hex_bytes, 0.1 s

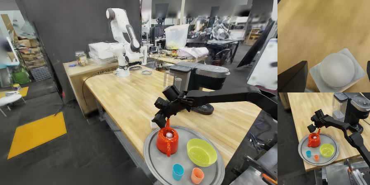R 77 450 481, -63 72 28, 46 5 89, 50. Camera 528, -2 50 87, 100 4 0

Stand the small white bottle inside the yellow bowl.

7F980480B8008008006B6
